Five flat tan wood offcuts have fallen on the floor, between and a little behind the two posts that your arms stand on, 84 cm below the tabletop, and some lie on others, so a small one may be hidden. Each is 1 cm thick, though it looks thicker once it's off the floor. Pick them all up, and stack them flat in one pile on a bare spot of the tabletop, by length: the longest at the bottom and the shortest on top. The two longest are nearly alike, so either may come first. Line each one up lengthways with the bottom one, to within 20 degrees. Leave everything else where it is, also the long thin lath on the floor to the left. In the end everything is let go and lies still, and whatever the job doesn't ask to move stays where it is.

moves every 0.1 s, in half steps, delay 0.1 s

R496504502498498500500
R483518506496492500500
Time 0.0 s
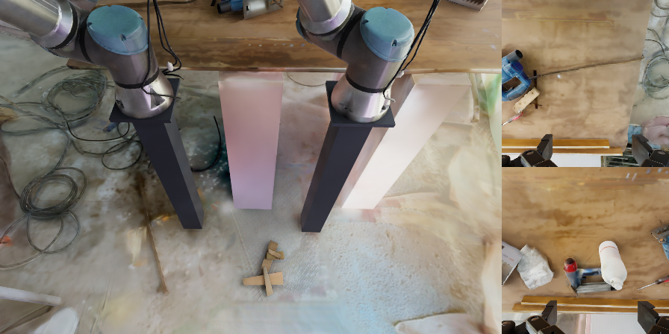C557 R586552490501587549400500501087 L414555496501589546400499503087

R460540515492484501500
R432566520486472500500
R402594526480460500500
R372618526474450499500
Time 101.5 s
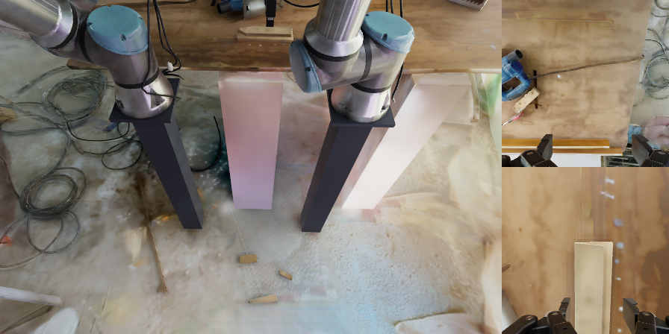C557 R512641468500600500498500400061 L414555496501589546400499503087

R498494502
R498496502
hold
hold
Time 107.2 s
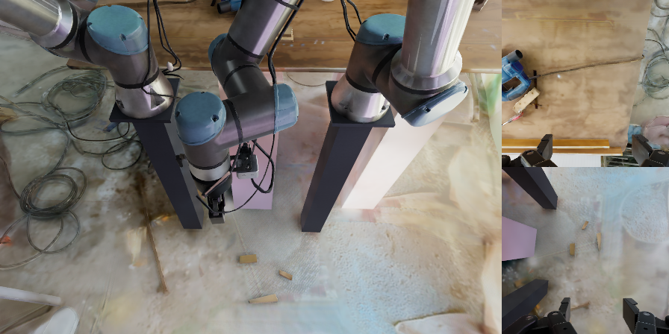C557 R475671320500600500509500400061 L414555496501589546400499503087

R400652407
R410674408
R420698407
R427736400500498500500
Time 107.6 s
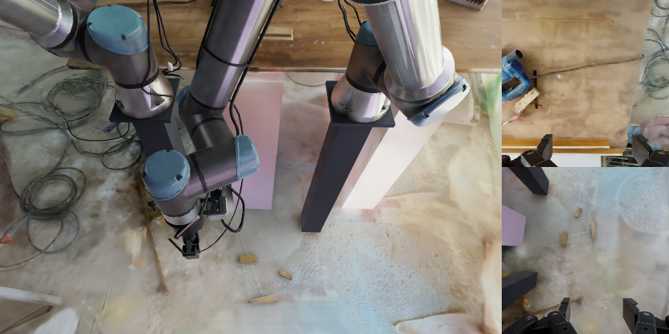C557 R462692308500600500510500400061 L414555496501589546400499503087

R446694422
R460720422
R477744426500496500500
R487698441
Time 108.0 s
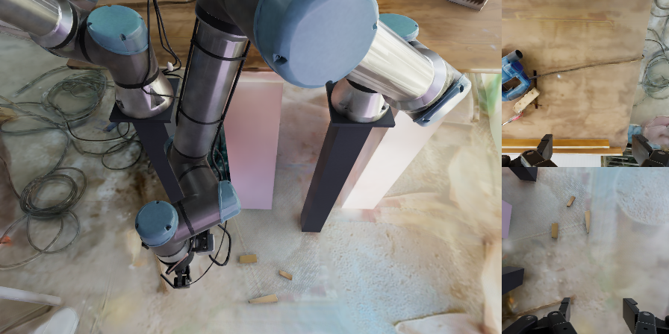C557 R455718298500600501510501401061 L414555496501589546400499503087

R501730441
R520756447
R521708459
R538736465
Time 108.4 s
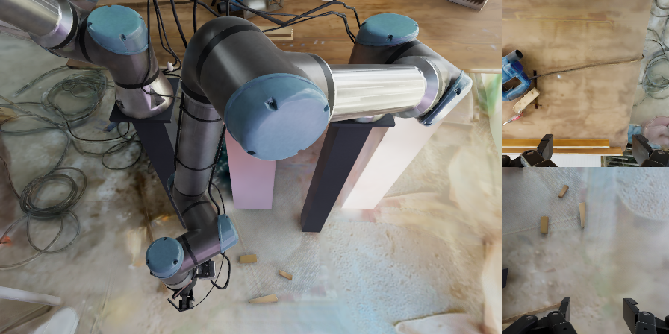C557 R455746291500600501512501401061 L414555496501589546400499503087

R559754475498498500500
R552704482
R573728489
R591740499
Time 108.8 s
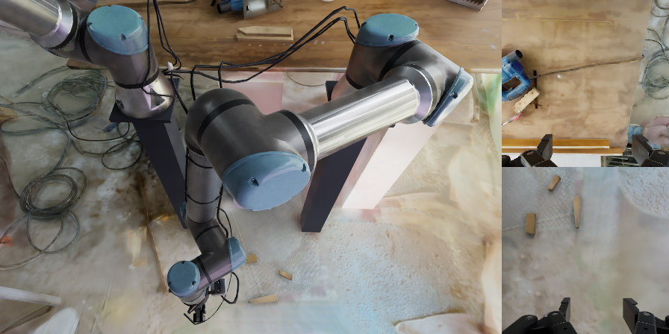C557 R461773288500600500512500401061 L414555496501589546400499503087

R577692503
R596708512500498500500
R612714523
R631726534
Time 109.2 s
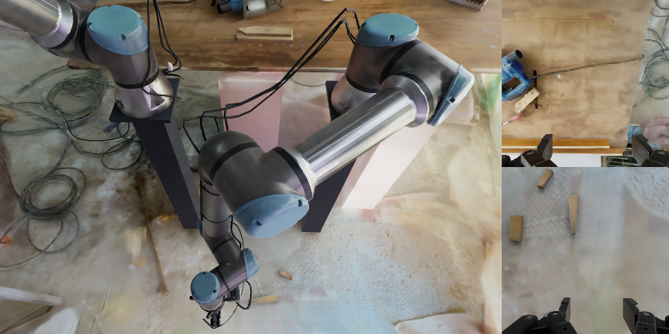C557 R471798289500600500513500401061 L414555496501589546400499503087

R609678531
R615674538
R620666546500498502500
R627664553
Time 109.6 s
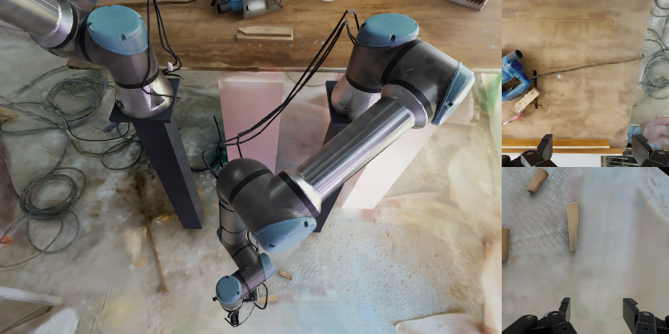C557 R485821293500600500513500401061 L414555496501589546400499503087

R630656559
R622640558
R609618553
R588592546
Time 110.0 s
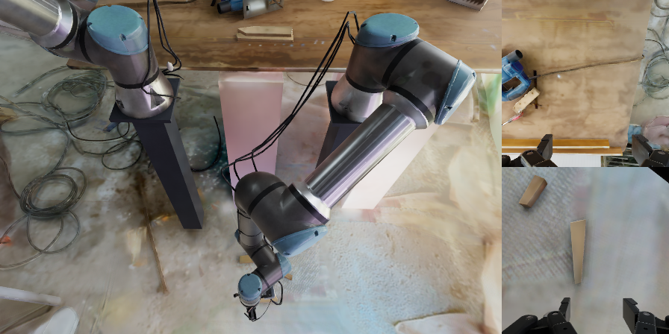C557 R500839300500600500514500401061 L414555496501589546400499503087

R564564532
R543540521
R524522511
R513512506
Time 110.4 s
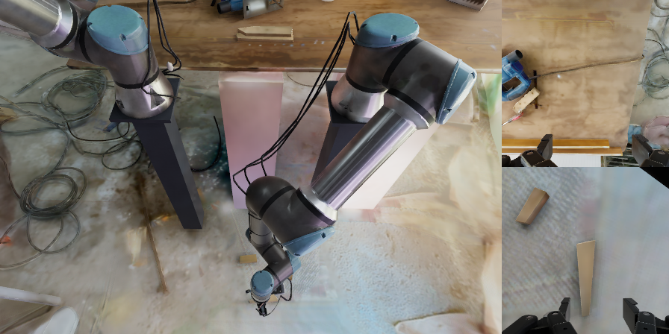C557 R507847304500600500514500401061 L414555496501589546400499503087

R506506503
hold
hold
hold
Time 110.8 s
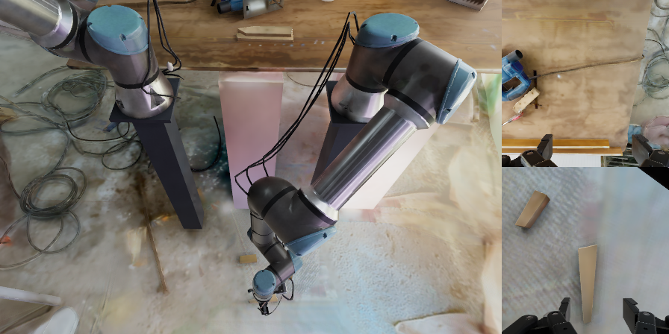C557 R508848305500600500514500401061 L414555496501589546400499503087

hold
hold
hold
hold
R498498498
R496498497
R498498496
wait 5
R504510503500498500489
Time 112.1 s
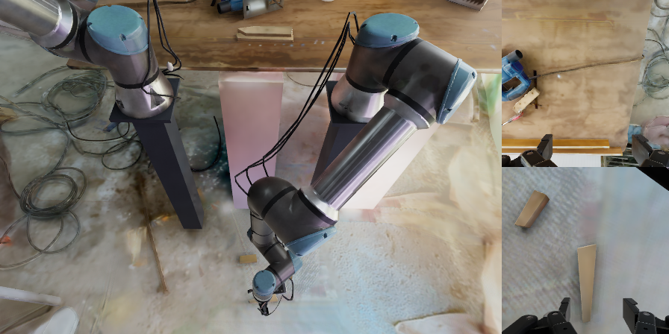C557 R508848304500600500514500401061 L414555496501589546400499503087

R509520507500498500489
R515528510500498498489
R522536513
R524540513
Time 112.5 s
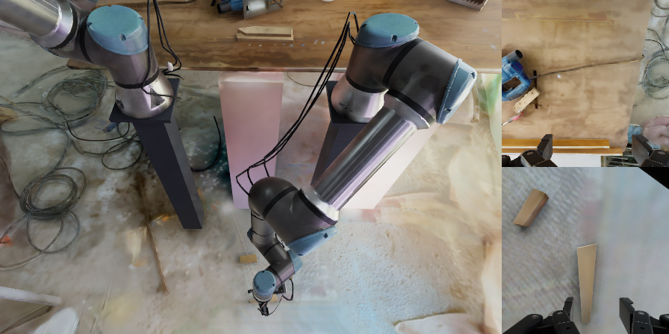C557 R508850304500600500515500401050 L414555496501589546400499503087

R524542513
R522542513
R522544513500502500500
R518544512
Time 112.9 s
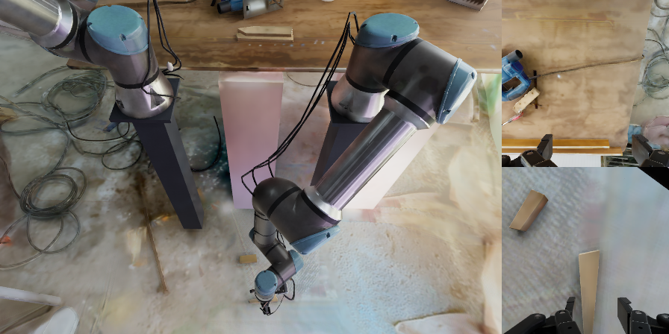C557 R511854306500600500515500401050 L414555496501589546400499503087

R515546510
R511544507
R509544505
R507538505
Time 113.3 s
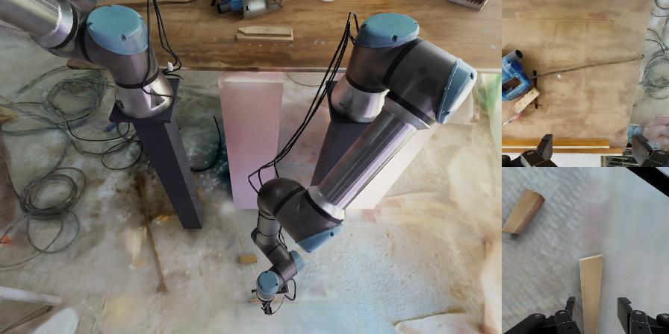C557 R512859306500600499514500401050 L414555496501589546400499503087

R505534505
R505528505
R505522505
R505516505502500500460
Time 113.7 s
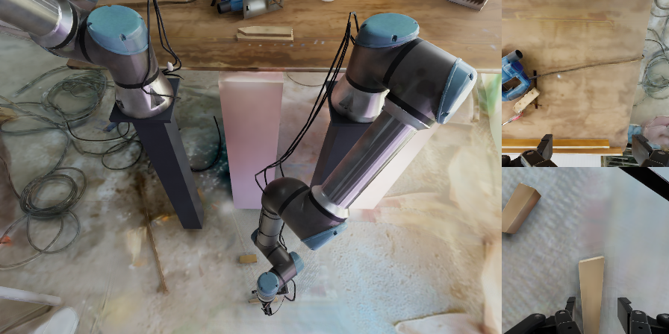C557 R512863306500600499514500401050 L414555496501589546400499503087

R505512505502500500460
R505508505502500500460
R504506503
R504504503500500500461
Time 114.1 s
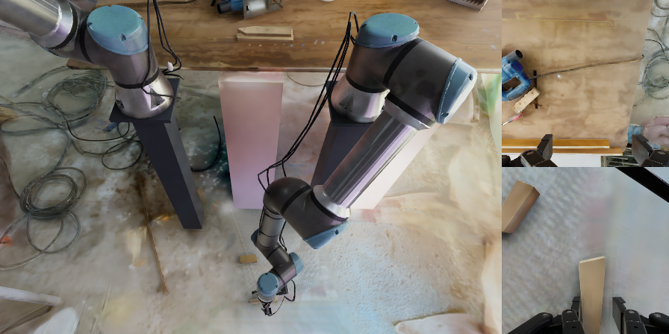C557 R512864306500600500514500401024 L414555496501589546400499503087

R504502503500500500476
R507496507500500500476
R505496505500500500476
R504496503
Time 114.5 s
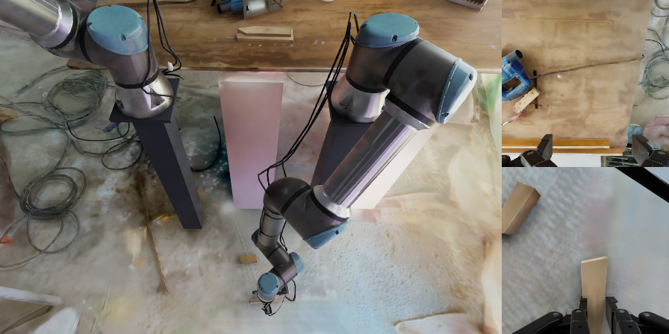C557 R513864307500600500514500401024 L414555496501589546400499503087

hold
hold
hold
R498492498
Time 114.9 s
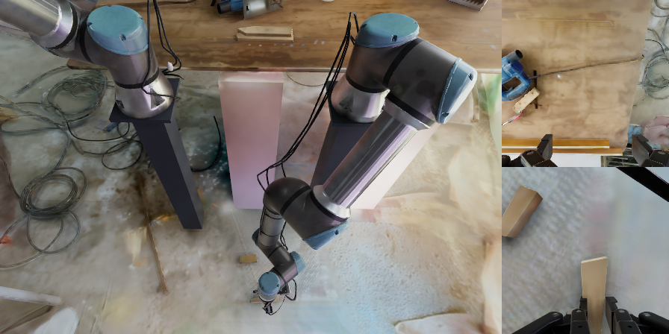C557 R513864307500600500514500401024 L414555496501589546400499503087

R498486498
R498476500
R498468500
R498462500
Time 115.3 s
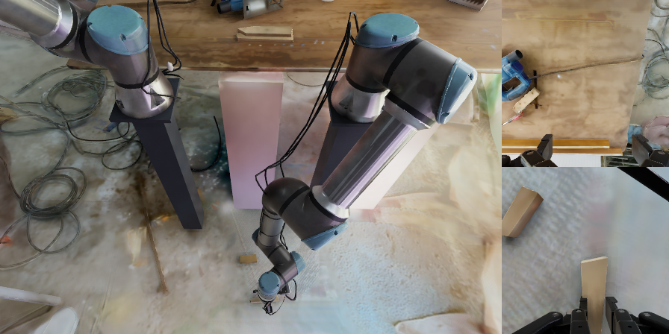C557 R513862307500600500514500401024 L414555496501589546400499503087

R498460500
R498458500
R498458500
R500466500
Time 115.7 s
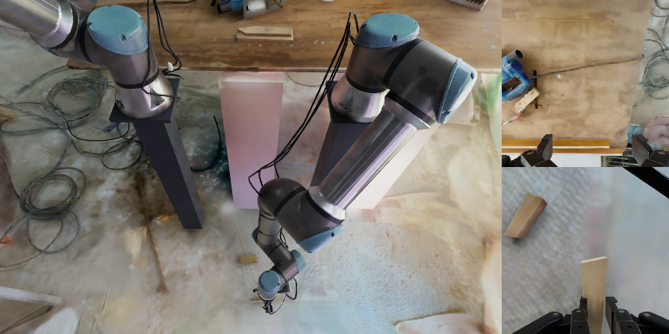C557 R513857307500600500514500401024 L414555496501589546400499503087

R500476500
R500486500
R498494500
hold
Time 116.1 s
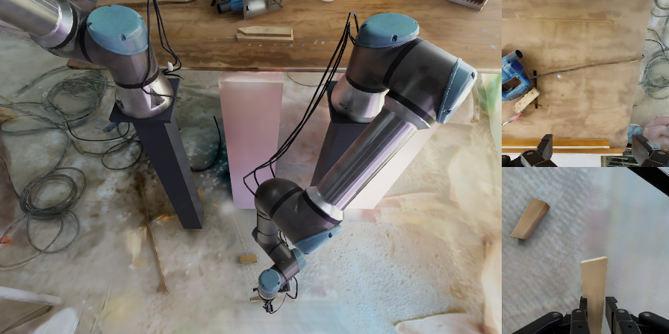C557 R513854307500600500514500401024 L414555496501589546400499503087

hold
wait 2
R496498498
R485488492
R468472482
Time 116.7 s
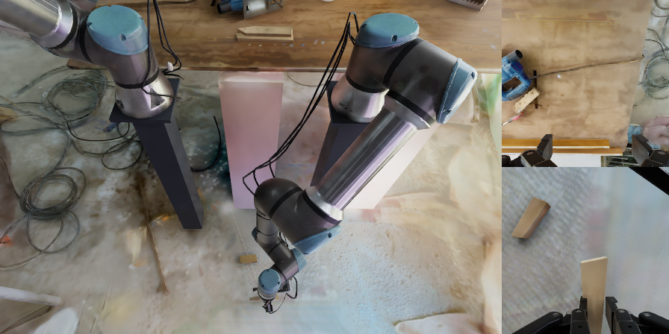C557 R512854307499600500514500401024 L414555496501589546400499503087

R446452468
R424428457
R401402446
R382376438
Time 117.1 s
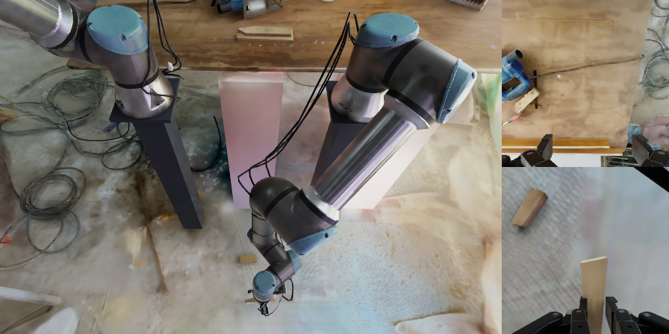C557 R505848303499600500514500401024 L414555496501589546400499503087

R365350432
R353322431
R343294433
R379334450
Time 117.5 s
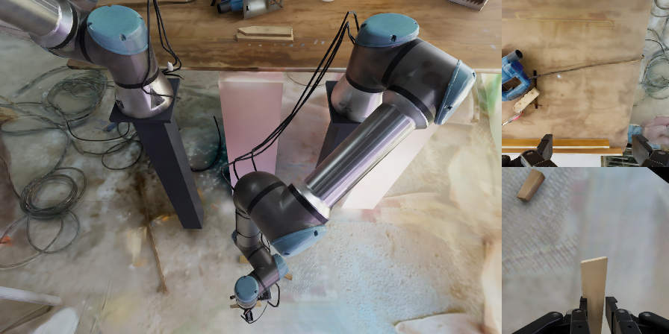C557 R489829294499600500514500401024 L414555496501589546400499503087

R378314456
R377292463500502498490
R369252468
R396296476
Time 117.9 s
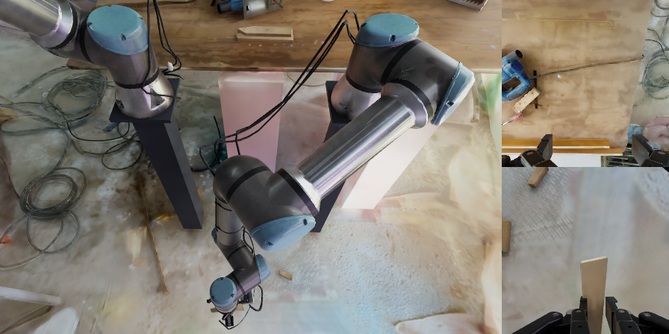C557 R473806289500600500514500401024 L414555496501589546400499503087

R400270486
R407248497
R430298503
R433266512
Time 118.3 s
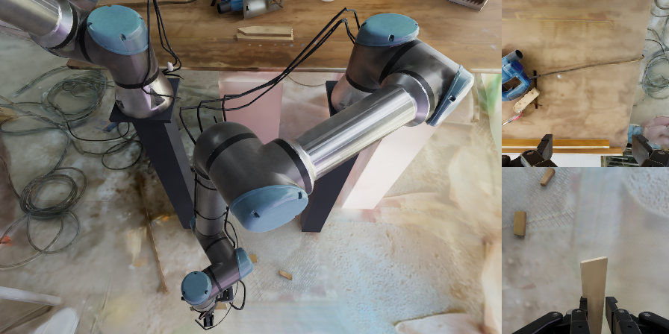C557 R460778287500600500513500401024 L414555496501589546400499503087

R445242527500502500490
R461292525
R470262538
R486244550
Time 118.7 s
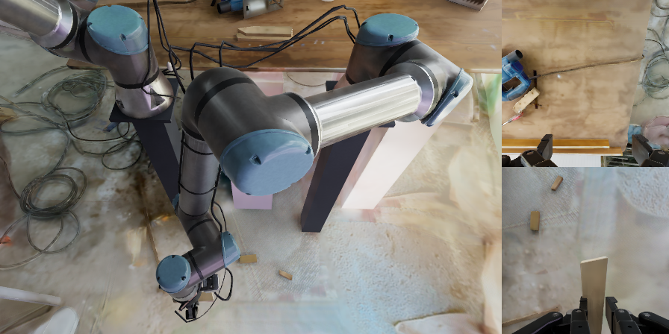C557 R454750290500600500513500401024 L414555496501589546400499503087

R493294543
R507272558
R527260571
R528310561
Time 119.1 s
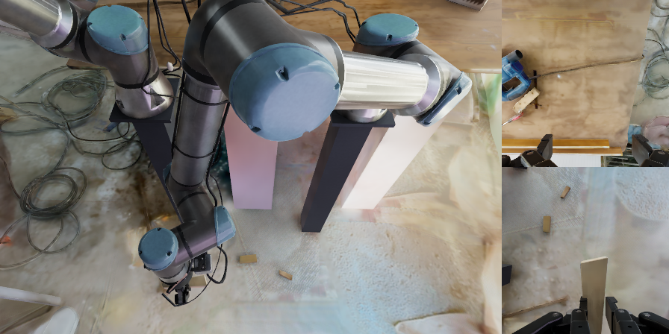C557 R453723296500600500512500401024 L414555496501589546400499503087

R545294575500502500490
R565290585
R587280600
R574328582
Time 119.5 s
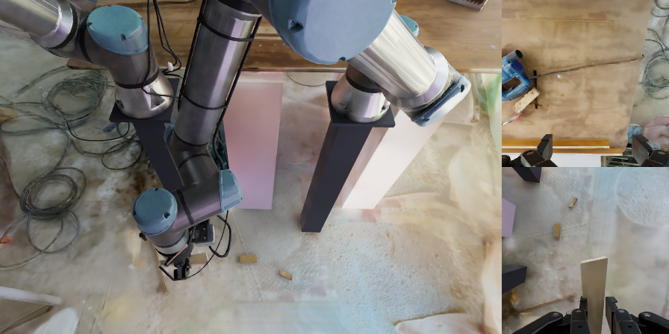C557 R458697305500600500512500401024 L414555496501589546400499503087

R591334588
R606346592
R625348600
R640354604500502500490
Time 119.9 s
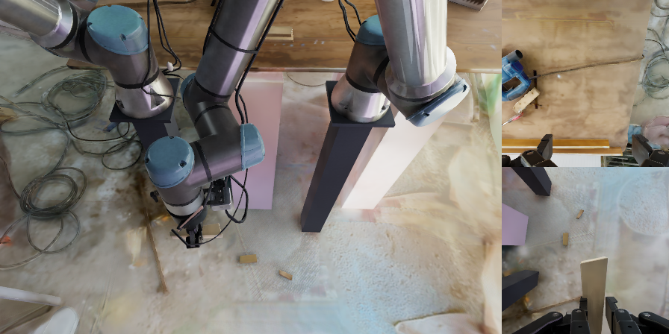C557 R469676316500600500511500401024 L414555496501589546400499503087

R648372603
R649392599
R644414591
R637432582
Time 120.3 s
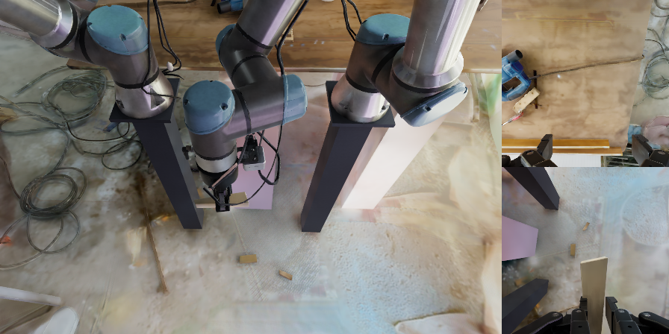C557 R486661328500600500511500401024 L414555496501589546400499503087

R626450573
R612464561
R595476551
R575484539
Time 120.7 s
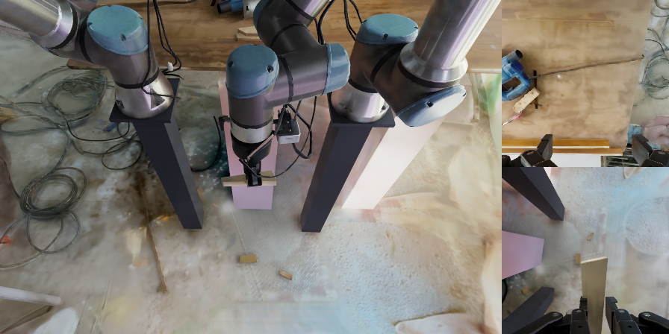C557 R501654336499600500511500401024 L414555496501589546400499503087

R554492528
R534496518
R521498509
R513500505
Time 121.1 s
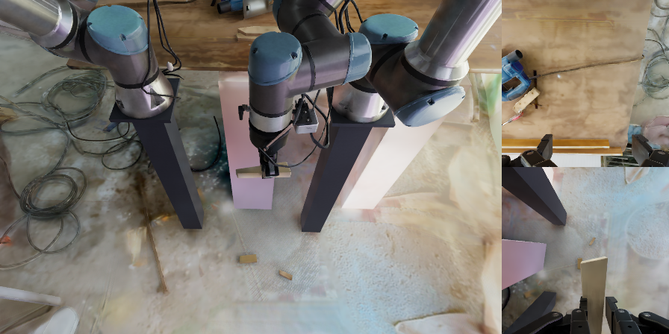C557 R507653339499600500511500401024 L414555496501589546400499503087

R506500503
R504502502
hold
hold
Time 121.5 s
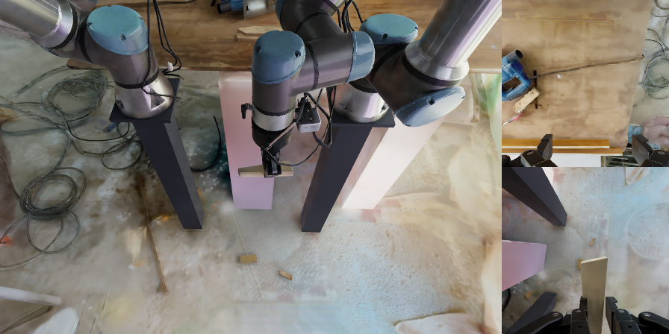C557 R508653340500600500511500401024 L414555496501589546400499503087

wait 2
R496500502
R484498514500502500490
R466494534
R445490557
R426486586
R409482614
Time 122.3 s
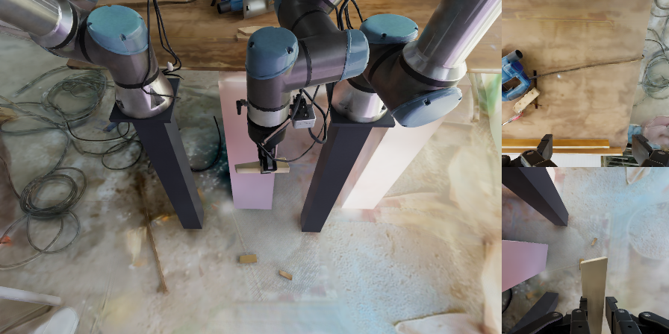C557 R504653344500600500510500400024 L414555496501589546400499503087

R399478645
R395476676500502500490
R398474706
R408470733
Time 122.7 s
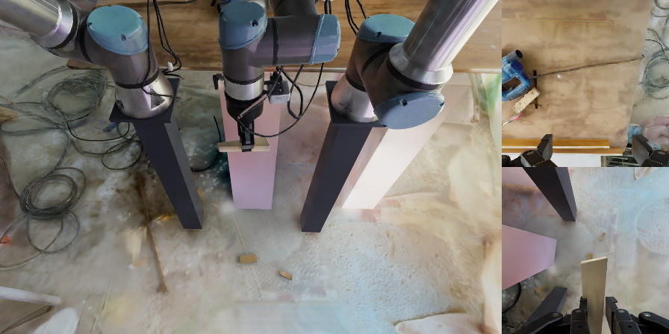C557 R491651362500600500509500400024 L414555496501589546400499503087

R424468755
R448474702
R468474715
R487472727500502500490
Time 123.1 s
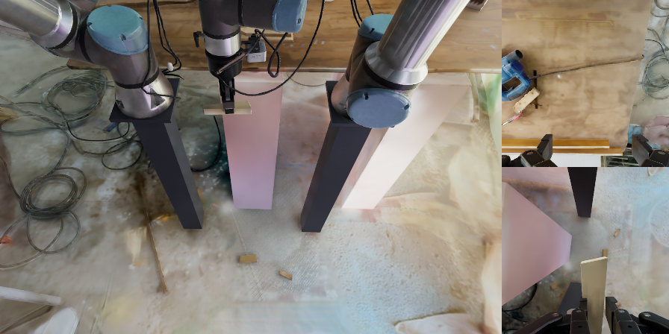C557 R483648389500600500509500400024 L414555496501589546400499503087

R509468753
R513474702
R532472712
R552472713500502502490
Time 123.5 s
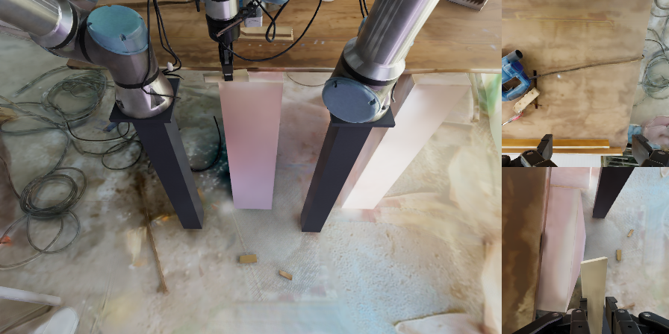C557 R483644416501600500508500400024 L414555496501589546400499503087

R574470725
R596468728
R611470716502502502490
R619470695
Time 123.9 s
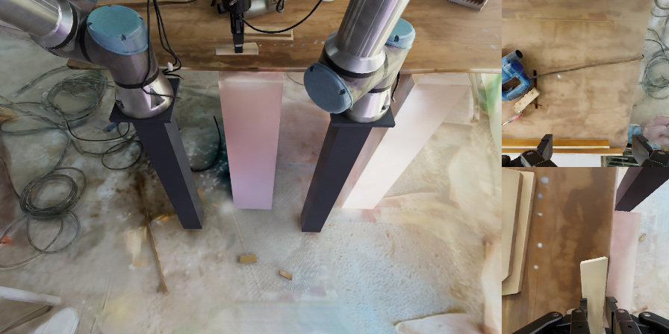C557 R492641443500600500508500400024 L414555496501589546400499503087

R617474669
R610476640
R594480607500502500490
R570484576
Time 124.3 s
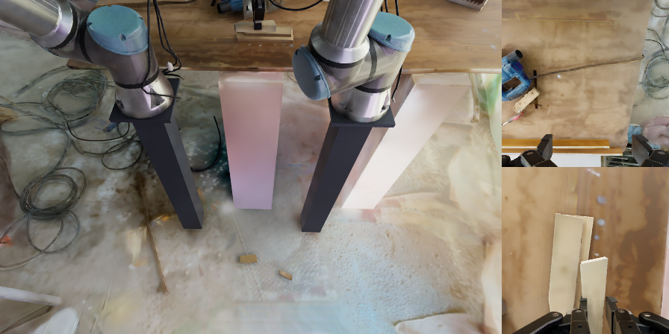C557 R506638462500600500507500400024 L414555496501589546400499503087

R546490549
R526492529
R512494515
R505496507
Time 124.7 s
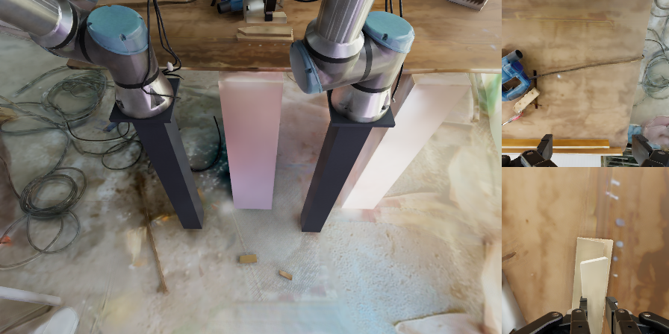C557 R511637468500600500506500400024 L414555496501589546400499503087

R502498504
R500498504
hold
hold
hold
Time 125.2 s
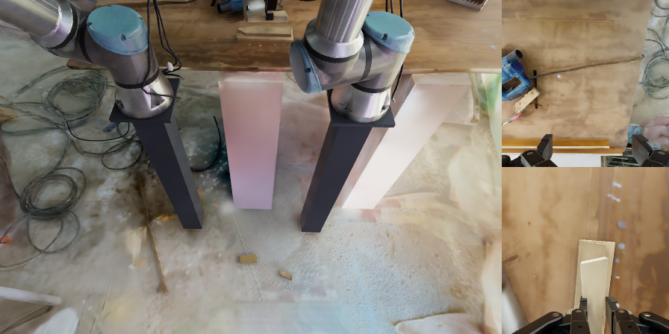C557 R511637468500600500506500400024 L414555496501589546400499503087

hold
R500508500
R500518500
R500528498
R500536496
R500538496
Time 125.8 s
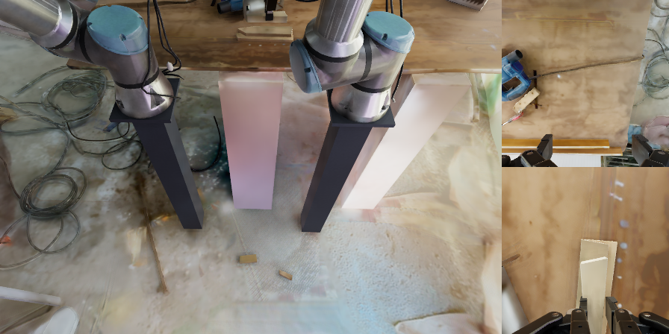C557 R511639469500600500506500400024 L414555496501589546400499503087

R500540496
R502538496
R502538496
R502534496
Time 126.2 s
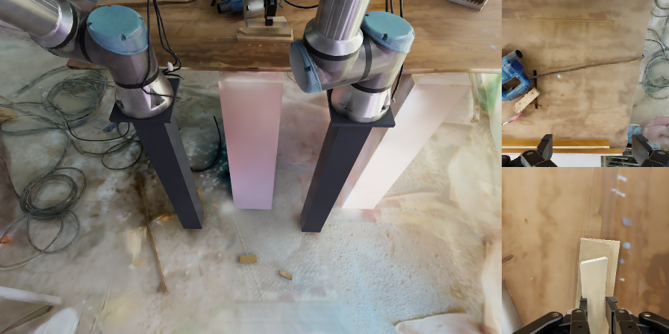C557 R511643468500600500506500400024 L414555496501589546400499503087

R502530498
R500524498
R500520498
R500514498500500500523
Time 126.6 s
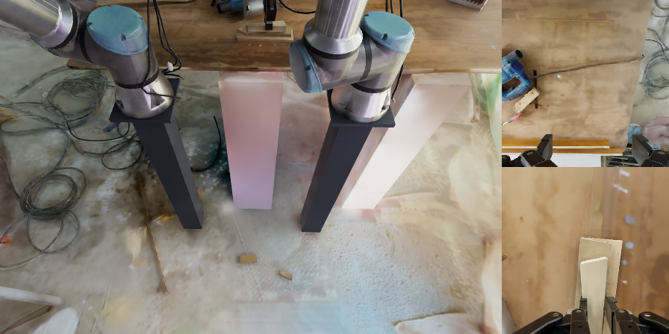C557 R511646469500600500506500400024 L414555496501589546400499503087

R502510496500500500523
R502508496500500500523
R502506496500500500523
R502504496498500498520
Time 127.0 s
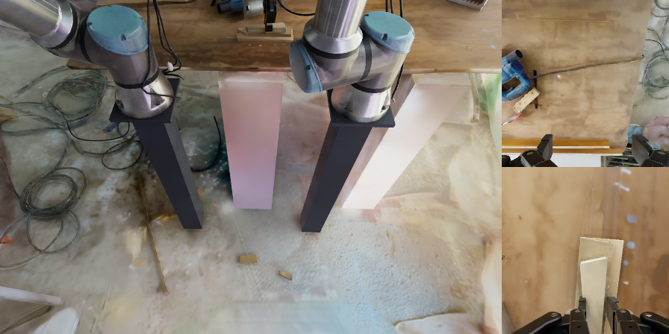C557 R511647469500600501506501400042 L414555496501589546400499503087

R500504496
R500504498
hold
hold
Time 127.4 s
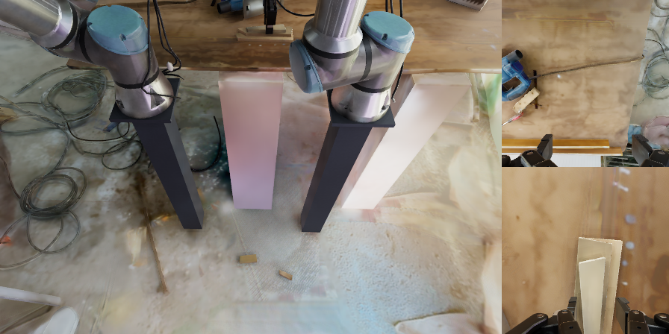C557 R511648468500600500506500400046 L414555496501589546400499503087

hold
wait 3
R500492500
R500484500
R500476500502500502512
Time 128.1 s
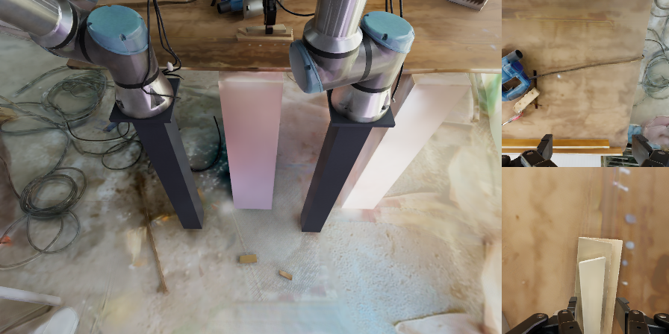C557 R511647468500600499506499400046 L414555496501589546400499503087

R500468500502500502512
R500464500502500502512
R500462500500500500512
R500462500
